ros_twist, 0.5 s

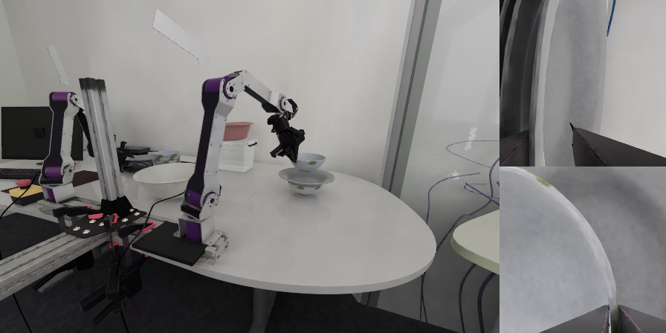R 420 -458 158, 37 -29 -88, -71 53 -47, 5. L 433 462 79, 89 25 -38, 36 10 93, 17. Camera -372 -583 348, 90 36 -27, 37 -93 0

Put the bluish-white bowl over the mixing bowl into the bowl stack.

right_twist: {linear: {x: -0.006, y: 0.098, z: 0.018}, angular: {x: 0.02, y: 0.00, z: 0.71}}
right_gripper: {position: 0.000}
left_twist: {linear: {x: -0.086, y: -0.082, z: 0.056}, angular: {x: -0.02, y: 0.08, z: -0.25}}
left_gripper: {position: 0.018}
